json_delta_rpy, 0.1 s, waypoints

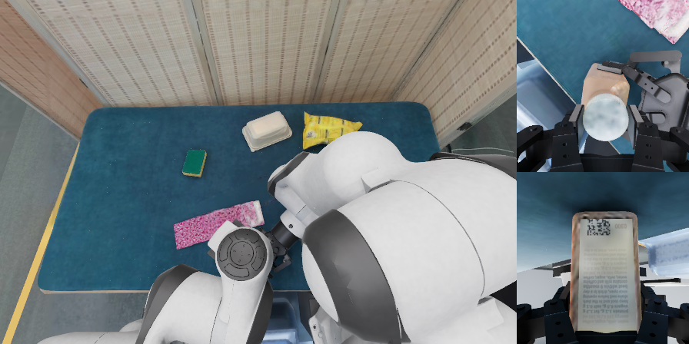R 167 -14 68, -59 69 -43, -76 -65 0, 49. L 166 -13 179, 0 0 -100, 75 -66 0, 37. Camera 139 -45 864, 38 1 -93, -5 -100 -3

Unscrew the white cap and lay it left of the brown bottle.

{"right": {"position": {"x": -0.1, "y": 0.4, "z": 0.1}, "rotation": {"roll": -0.1, "pitch": -0.1, "yaw": 0.0}, "grip": 1.00}, "left": {"position": {"x": 0.0, "y": 0.9, "z": 5.5}, "rotation": {"roll": 0.1, "pitch": 0.1, "yaw": 0.3}, "grip": 0.00}}
